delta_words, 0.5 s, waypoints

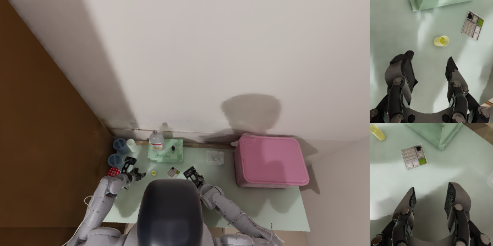R 60 1157 269, -43 69 58, 80 0 59, 49. L -261 1197 301, 44 78 44, 89 -34 -29, 47. Camera 1306, 2 87 49, 100 -2 0

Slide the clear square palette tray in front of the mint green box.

done
